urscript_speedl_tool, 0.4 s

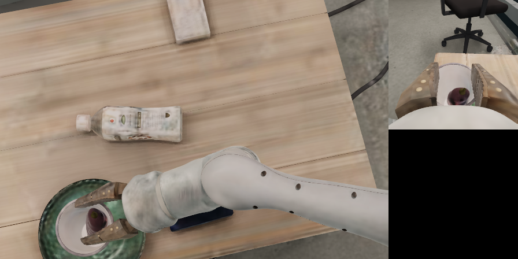R -182 1065 111, -90 38 -22, -24 0 97, 53. Camera 1242, 0 97 25, 100 0 0

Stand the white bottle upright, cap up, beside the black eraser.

speedl(in_tool([0.035, -0.001, -0.040, 0.00, 0.00, 0.00]), a=5)
rq_move(163)
